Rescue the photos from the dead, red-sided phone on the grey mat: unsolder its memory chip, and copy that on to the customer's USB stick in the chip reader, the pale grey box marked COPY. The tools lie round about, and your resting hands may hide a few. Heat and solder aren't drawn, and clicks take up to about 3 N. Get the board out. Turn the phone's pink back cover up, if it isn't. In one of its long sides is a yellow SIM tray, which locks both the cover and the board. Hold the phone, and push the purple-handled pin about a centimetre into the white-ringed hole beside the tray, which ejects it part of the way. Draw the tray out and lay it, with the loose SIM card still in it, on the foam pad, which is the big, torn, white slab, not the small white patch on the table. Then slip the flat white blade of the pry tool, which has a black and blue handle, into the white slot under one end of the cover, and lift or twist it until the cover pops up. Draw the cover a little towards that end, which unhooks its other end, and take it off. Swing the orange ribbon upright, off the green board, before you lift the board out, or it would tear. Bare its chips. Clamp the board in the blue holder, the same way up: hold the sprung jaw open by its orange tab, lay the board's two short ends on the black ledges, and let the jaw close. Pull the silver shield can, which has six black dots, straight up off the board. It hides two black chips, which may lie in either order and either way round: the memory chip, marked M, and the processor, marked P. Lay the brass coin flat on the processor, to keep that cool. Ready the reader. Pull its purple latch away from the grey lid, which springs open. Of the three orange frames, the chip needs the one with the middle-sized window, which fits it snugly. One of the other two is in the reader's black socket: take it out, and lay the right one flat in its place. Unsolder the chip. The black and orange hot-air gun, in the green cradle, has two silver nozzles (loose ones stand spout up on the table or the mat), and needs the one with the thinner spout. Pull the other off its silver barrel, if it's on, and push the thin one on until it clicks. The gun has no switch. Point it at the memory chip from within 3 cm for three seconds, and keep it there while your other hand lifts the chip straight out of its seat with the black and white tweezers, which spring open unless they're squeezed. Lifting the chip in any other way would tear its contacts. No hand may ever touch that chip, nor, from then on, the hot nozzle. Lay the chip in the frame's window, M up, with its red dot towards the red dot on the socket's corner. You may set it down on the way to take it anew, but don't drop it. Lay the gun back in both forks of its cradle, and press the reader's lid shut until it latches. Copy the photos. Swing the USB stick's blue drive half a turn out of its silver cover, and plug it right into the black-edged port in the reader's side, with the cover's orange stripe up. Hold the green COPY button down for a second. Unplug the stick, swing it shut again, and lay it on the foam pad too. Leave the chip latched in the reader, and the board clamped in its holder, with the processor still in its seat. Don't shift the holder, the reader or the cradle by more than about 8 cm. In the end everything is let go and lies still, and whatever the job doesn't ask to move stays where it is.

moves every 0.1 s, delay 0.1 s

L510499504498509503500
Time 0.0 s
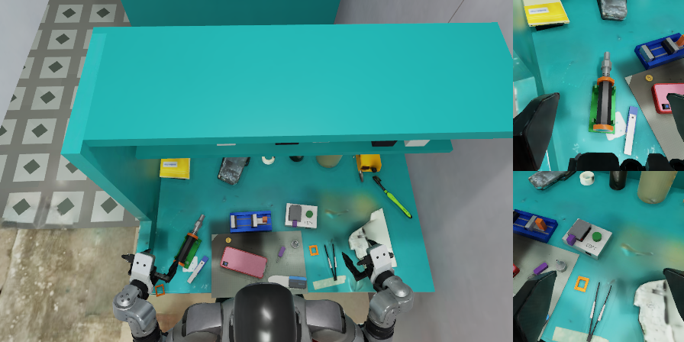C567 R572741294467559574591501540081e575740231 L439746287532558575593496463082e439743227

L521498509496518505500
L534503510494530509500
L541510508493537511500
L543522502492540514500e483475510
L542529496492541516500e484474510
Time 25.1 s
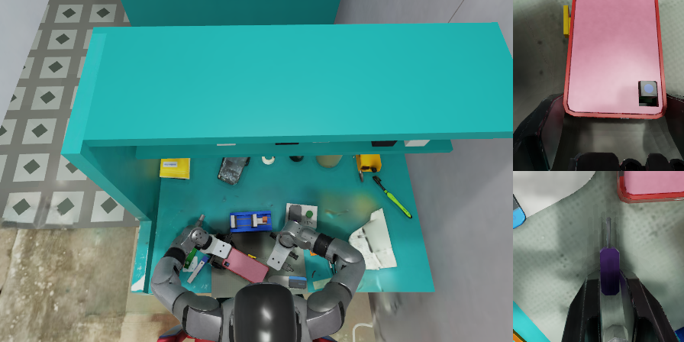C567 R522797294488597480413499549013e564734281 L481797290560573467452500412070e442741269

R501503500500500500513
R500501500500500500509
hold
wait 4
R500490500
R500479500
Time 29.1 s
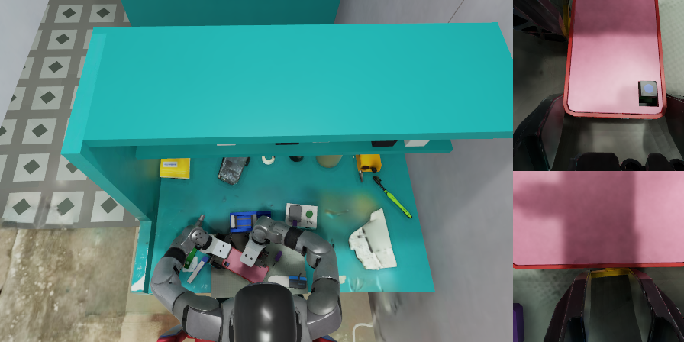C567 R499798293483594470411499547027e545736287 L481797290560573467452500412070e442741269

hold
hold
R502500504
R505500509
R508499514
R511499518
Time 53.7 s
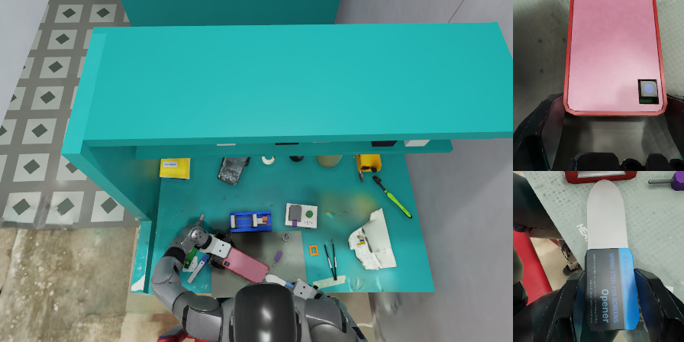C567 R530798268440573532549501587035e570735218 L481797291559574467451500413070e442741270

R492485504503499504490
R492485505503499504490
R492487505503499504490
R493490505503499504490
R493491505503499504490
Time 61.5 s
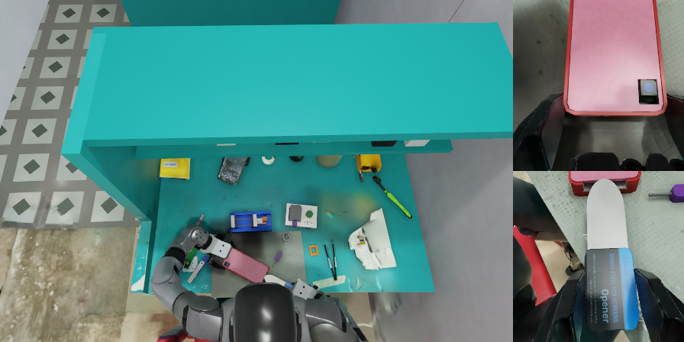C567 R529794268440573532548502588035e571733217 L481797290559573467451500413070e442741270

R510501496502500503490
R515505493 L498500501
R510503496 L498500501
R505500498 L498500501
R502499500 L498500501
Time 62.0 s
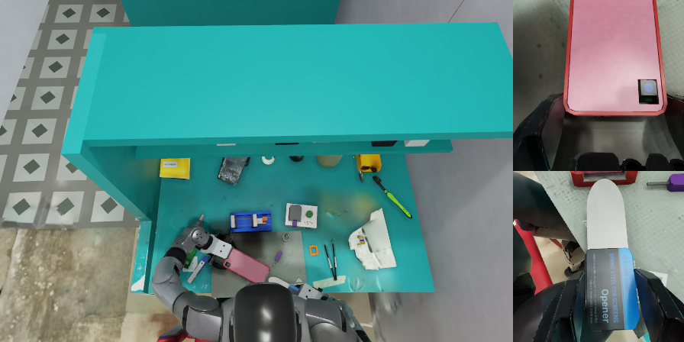C567 R532795266437571533547501588035e572732216 L482797290560573466451500413070e442742270

L498500501
L498500501
L498500501
L498500501
L498500501
L498500501
L498500501
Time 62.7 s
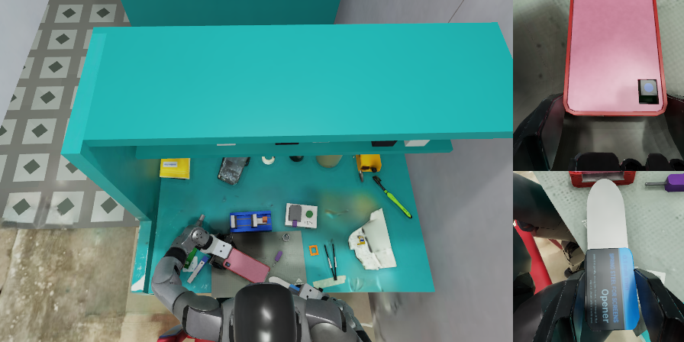C567 R532795266437571533548501588035e572732216 L482797290560573466451500413070e442742270

L498500501
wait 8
R498503501
R496506502499500499490
R493505503
R492504502
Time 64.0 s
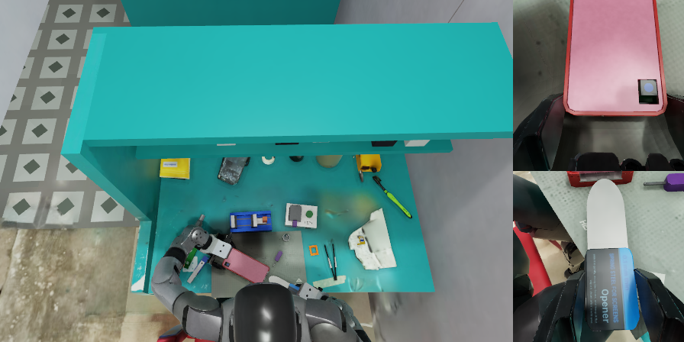C567 R532796267437571533548502587035e571733217 L481797290559573467451500413070e442741270

R490501504
R490500505
R490500505
R490500504
R492500503
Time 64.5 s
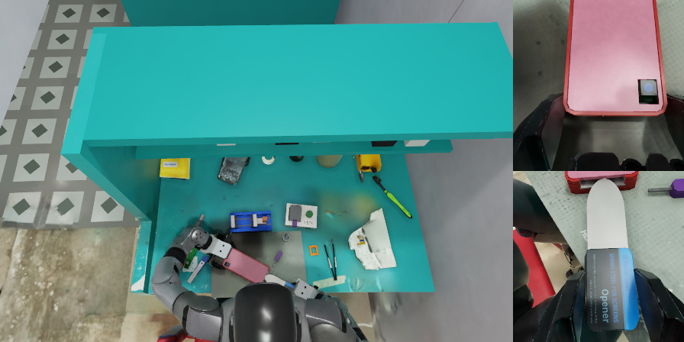C567 R529796268438571532549503587035e570735217 L481797290559573467451500413070e442741270

R495500502
R497499501
R497499501
R497499501
R498500501
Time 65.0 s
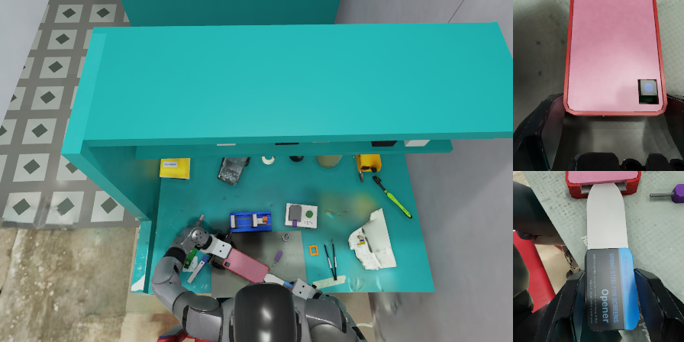C567 R528796269438571532548503587035e570735218 L481797290559573467451500413070e442741270

R498500501
R498500501
R498500501
R497500501
R498500500
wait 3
R499499500496499503490
R498498500491499506490
R499498500486500508490
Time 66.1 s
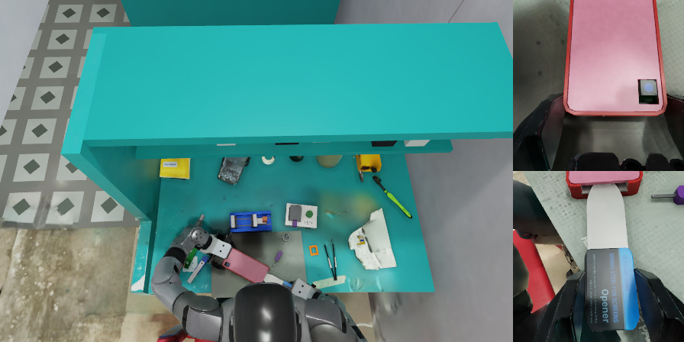C567 R527796269437571530547505588035e570736219 L481797290559573467451500413070e442741270

R501498500485501508490
R501498500485501508490
R500498500485501508490
R501498500485501509490
R502499500485501508490
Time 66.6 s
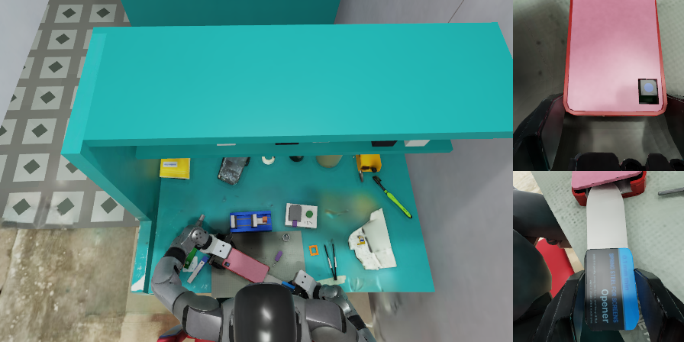C567 R526796269429569514544528585035e572738224 L481797290559573467451500413070e442741270

R502498500486502508490
R502498500487502507490
R503499500491502505490
R503499501495501502490
R502499502
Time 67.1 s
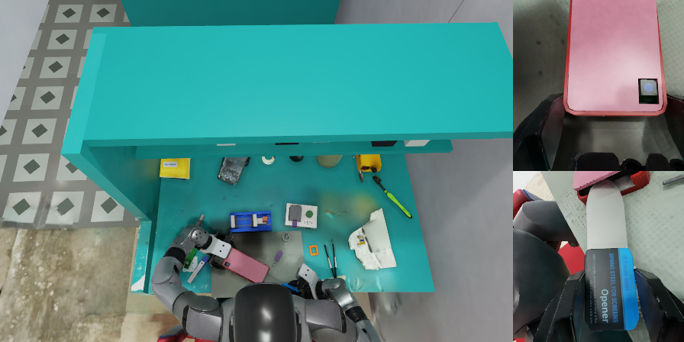C567 R526795268423564503541547578035e573740229 L481797290559573467451500413070e442741270

R502499502
R502499502
R502499502
R502499503
R502499503
R502499503
R502499502
R502499502
R502499503
R502499503
R502499503
R502499502
R502499502
R502499503
R502499503
R502499503
R502499503
R502499503
R502499502
R502499502
R502499503
R501499503
R501499502
R501499502
R506499500507501496490
R511499498513501492490
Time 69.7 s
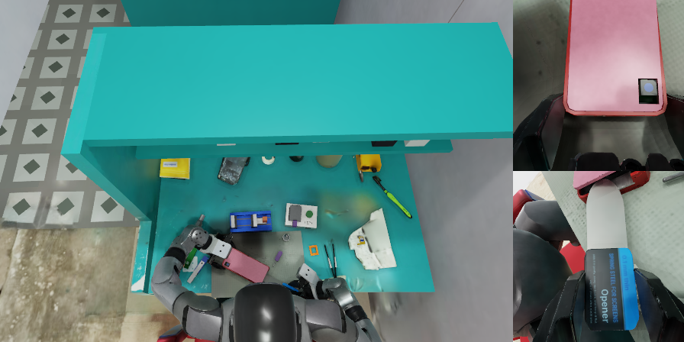C567 R527795267423564502542547577035e574740228 L481797290559573467451500413070e442741270

R515498498522500488490
R516496500526499485490
R513494505528491486490
R510492511528483487490
R505494516519476493490
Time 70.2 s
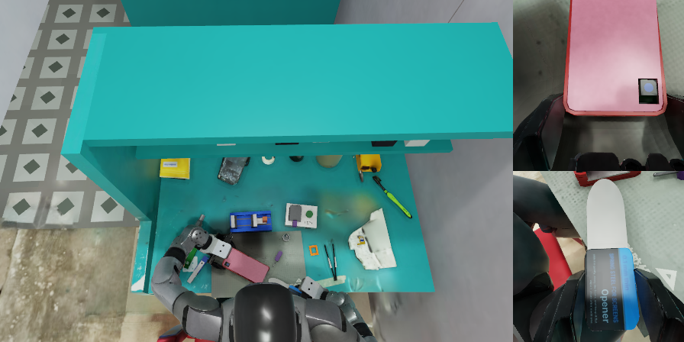C567 R532794266434572521544514589035e574734221 L481797290559573467451500413070e442741270

R502497516508473497490
R500499512501477499490
R500501504498482499490
R501501506498480500490
R501501512499475499490
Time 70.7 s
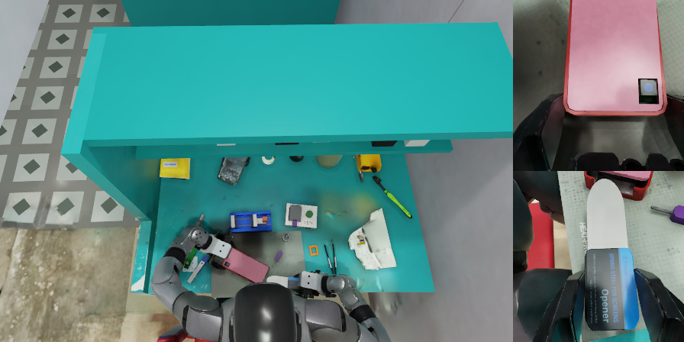C567 R532792273431572506510501599035e577736231 L481797290559573467451500413070e442741270

R502501511499477499490
R502502505498481499490
R503504505498483499490
R502506508499482499490
R502512506500488499490
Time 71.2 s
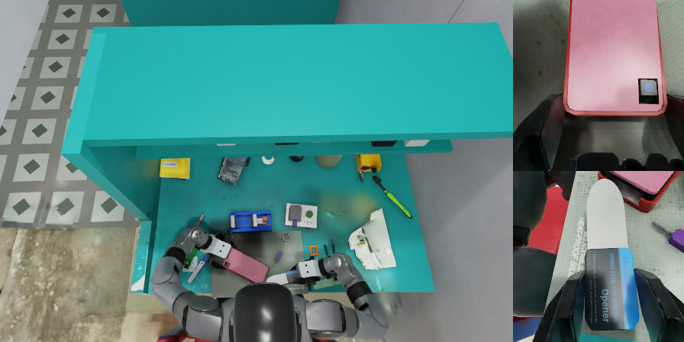C567 R531793277432572483478502598035e578740245 L481797290559573467451500413070e442741270

R503517502500494499490
R504512500
R503505502
R502500503
R502500504
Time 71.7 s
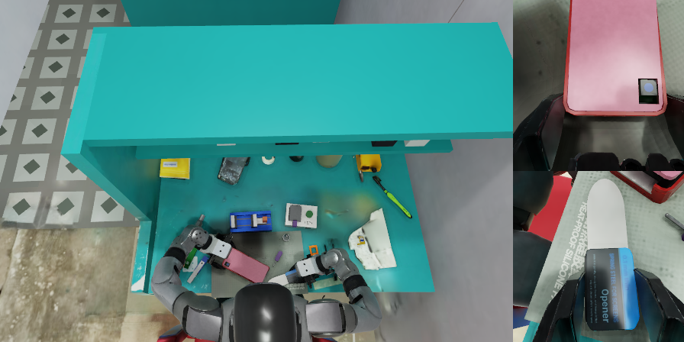C567 R532797277435572477470503595035e575743250 L481797290559573467451500413070e442741270

R502500504
R502500504
R501499504
R501499504
R501499504
R501499504
R501499504
R501499504
R501499503
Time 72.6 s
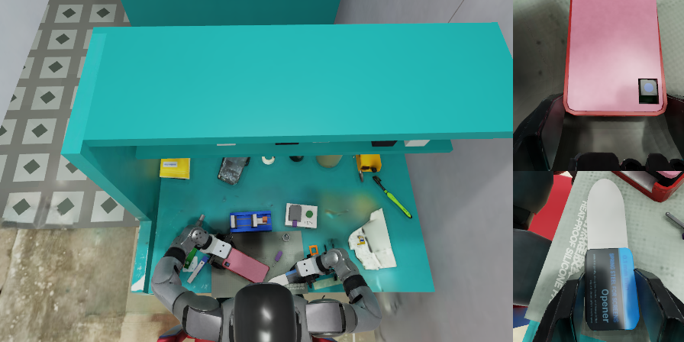C567 R532797277435572477470503595035e575743250 L481797290559573467451500413070e442741270

R501499503
R501500502
R501500502
R501500502
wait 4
R500502501
R500505501
R500505501500500500514
R500503500500500500513
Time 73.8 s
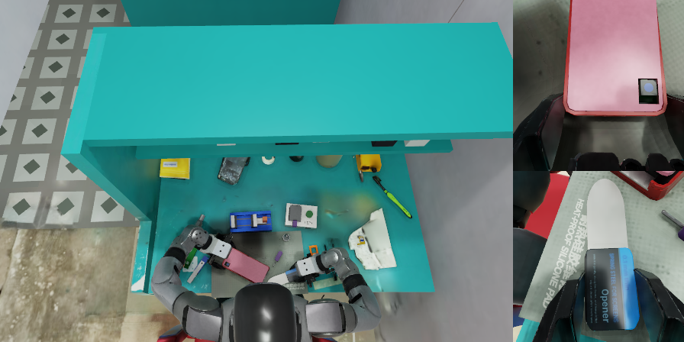C567 R532798278435573478470502595037e575743250 L481797290559573467451500413070e442741270

R500501498499499500509
R500501497
R500501497
R500501498
R500501497
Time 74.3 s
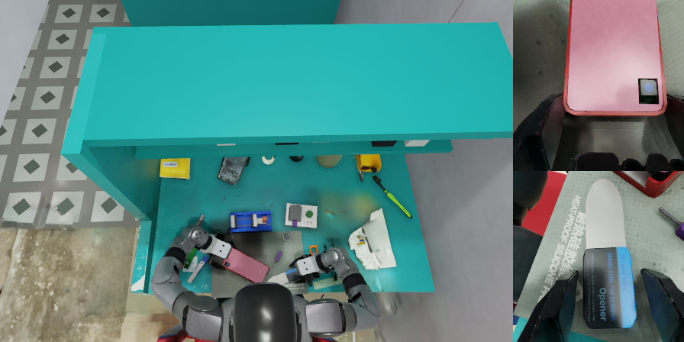C567 R532798279435573478470501595047e575743250 L481797290559573467451500413070e442741270

R500501498
R500490498
R500479497
R492460499500507502506
R484449501500514504506
R476445502501520504512
R473447504501523503510
